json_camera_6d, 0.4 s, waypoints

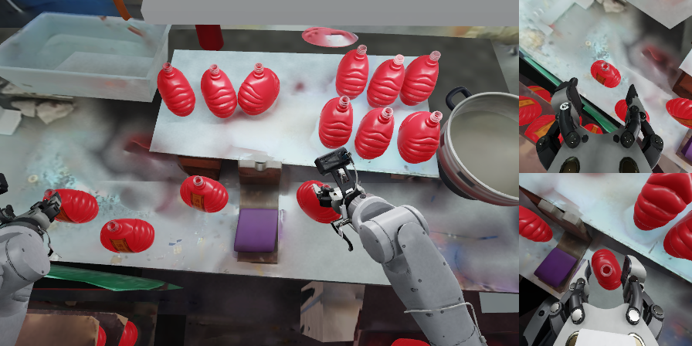R 163 23 803, -32 -35 88, 90 -39 17, 56. L -487 73 717, -39 -31 87, 85 -48 21, 79. Camera 923, 0 -40 -92
{"right": {"position": [0.163, 0.023, 0.803], "rotation": [-0.285, -0.849, -0.444, 0.903, -0.394, 0.174], "gripper": 0.056}, "left": {"position": [-0.487, 0.073, 0.717], "rotation": [-0.347, -0.824, -0.448, 0.853, -0.476, 0.214], "gripper": 0.079}}

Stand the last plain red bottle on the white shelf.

{"right": {"position": [0.163, 0.035, 0.827], "rotation": [-0.288, -0.852, -0.438, 0.902, -0.395, 0.175], "gripper": 0.056}, "left": {"position": [-0.487, 0.073, 0.717], "rotation": [-0.347, -0.824, -0.448, 0.853, -0.476, 0.214], "gripper": 0.080}}
